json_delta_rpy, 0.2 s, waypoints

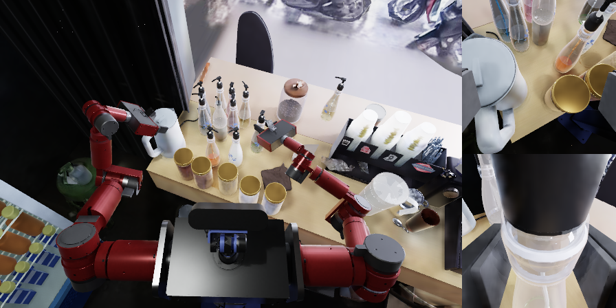R 613 -122 241, 73 60 -33, 63 -78 0, 39. L 526 301 355, 40 -50 -77, -74 -67 5, 78. Camera -128 -8 1232, 51 1 -86, 3 -100 0

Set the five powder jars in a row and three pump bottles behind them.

{"right": {"position": {"x": -79.9, "y": 19.2, "z": -20.5}, "rotation": {"roll": -0.5, "pitch": -0.8, "yaw": 10.0}, "grip": 0.25}, "left": {"position": {"x": -0.5, "y": -0.3, "z": 0.8}, "rotation": {"roll": 0.0, "pitch": -0.3, "yaw": 0.0}}}
